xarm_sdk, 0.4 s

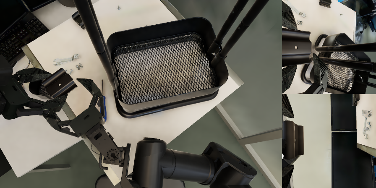R 429 230 207, 75 67 0, -67 75 2, 95. L 428 226 198, 48 -53 -70, -75 -66 -1, 74. Camera 226 -4 806, 29 1 -96, 2 -100 0
right.set_servo_cartesian([428.9, 229.9, 206.9, 105.4, 89.0, 147.2])
right.set_gripper_position(850)
left.set_servo_cartesian([428.4, 226.3, 198.2, -179.6, -45.5, -48.8])
left.set_gripper_position(665)

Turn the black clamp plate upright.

right.set_servo_cartesian([433.9, 232.6, 207.3, 154.2, 89.8, 196.4])
right.set_gripper_position(769)
left.set_servo_cartesian([428.4, 226.4, 198.0, -179.6, -45.4, -48.8])
left.set_gripper_position(296)
